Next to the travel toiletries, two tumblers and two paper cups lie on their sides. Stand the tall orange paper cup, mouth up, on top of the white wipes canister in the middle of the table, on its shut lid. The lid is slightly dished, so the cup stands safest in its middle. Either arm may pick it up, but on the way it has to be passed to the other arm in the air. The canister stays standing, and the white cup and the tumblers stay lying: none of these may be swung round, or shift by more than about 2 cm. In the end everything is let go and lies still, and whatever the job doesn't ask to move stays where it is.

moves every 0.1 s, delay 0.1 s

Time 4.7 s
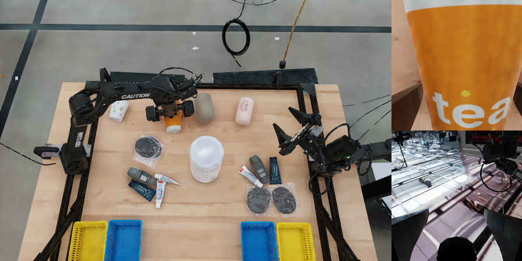C566 R567702355429479568432495427080 L473754378500599512599498516079

L499502500500500501494
L499501500500500500488
L500500500500500500488
L500500500500500500488
L500500500500499500488
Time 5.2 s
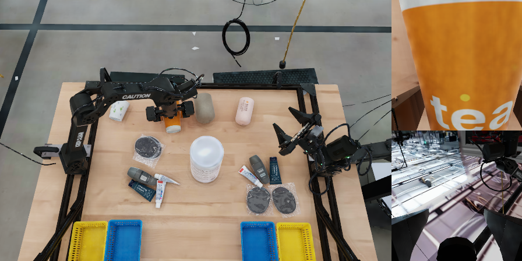C566 R567702355429479568432495427080 L473755378499599512599499516070

L500500501500500500494
L500500501500500500494
L500500500500500500494
L500500499500500500504
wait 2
R495498500500498499500 L500493500
R490496500499496498500 L500485499
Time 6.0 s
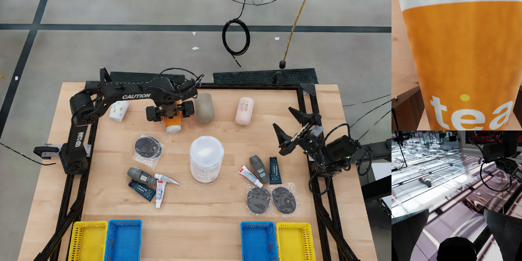C566 R567702355429479568432495427080 L473754378499599512599499516071

R483492499499494497500 L503467497501502498500
R479491499499493496500 L505455494502504496500
R475489498499491496500 L509452492504511489500
R473490497498491495500 L510455492507517483500
R472489498498491496500 L512459491509521481500
